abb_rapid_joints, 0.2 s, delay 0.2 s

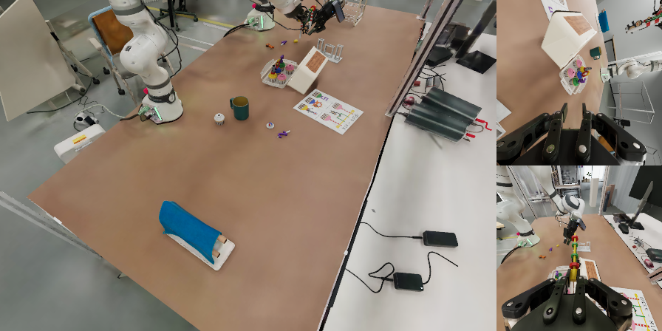R joints 15 -2 19 -121 63 137 -92, 473 -64 366, 7 77 -63, 100 -9 0, 17. L joints -8 15 -1 -127 -54 104 64, 412 269 164, -40 -75 -52, -40 -37 84, 35. Camera 861 -1148 858, -32 50 -81, 86 50 -3
T_ROB_R: MoveAbsJ [15.1,-1.8,18.9,-120.6,62.8,136.5,-91.8], vmax, fine, tool0;
T_ROB_R: g_MoveTo 16.6;
T_ROB_L: MoveAbsJ [-7.7,15.4,-1.2,-127.3,-53.7,104.2,63.7], vmax, fine, tool0;
T_ROB_L: g_MoveTo 34.6;

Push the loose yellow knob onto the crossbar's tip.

T_ROB_R: g_MoveTo 0.1;
T_ROB_L: MoveAbsJ [-9.8,6.5,1.1,-138.1,-45.7,113.2,42.6], vmax, fine, tool0;
T_ROB_L: g_MoveTo 33.9;
